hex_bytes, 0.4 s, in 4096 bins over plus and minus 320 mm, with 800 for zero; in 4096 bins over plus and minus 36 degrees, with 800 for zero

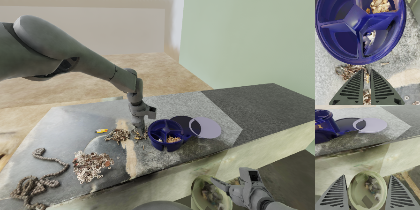R 322 626 312, 0 71 71, 100 0 0, 119. L -92 569 558, 5 99 12, -13 12 -98, 19. Base. Camera 638, 0 55 84, 100 0 0

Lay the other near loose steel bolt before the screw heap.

8008008008008008000267596FB80192E847BCBD81800800800
